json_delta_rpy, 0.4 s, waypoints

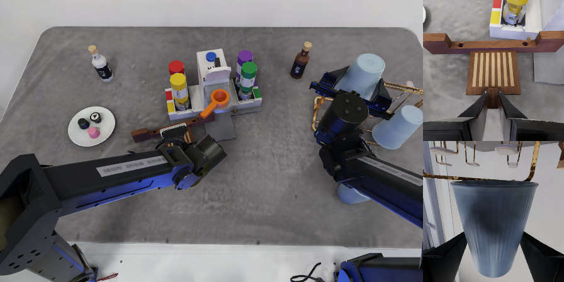R 415 -327 242, 83 -55 -2, 55 83 -6, 68. L 306 90 58, 61 20 -77, 32 -95 1, 14. Camera -1 -3 726, 46 2 -89, 2 -100 -1

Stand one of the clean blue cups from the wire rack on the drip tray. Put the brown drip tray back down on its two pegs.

{"right": {"position": {"x": 0.5, "y": 0.7, "z": 1.1}, "rotation": {"roll": -0.1, "pitch": -0.1, "yaw": 0.1}, "grip": 0.28}, "left": {"position": {"x": 32.4, "y": -96.8, "z": 5.1}, "rotation": {"roll": 1.2, "pitch": -2.8, "yaw": -5.2}, "grip": 0.00}}
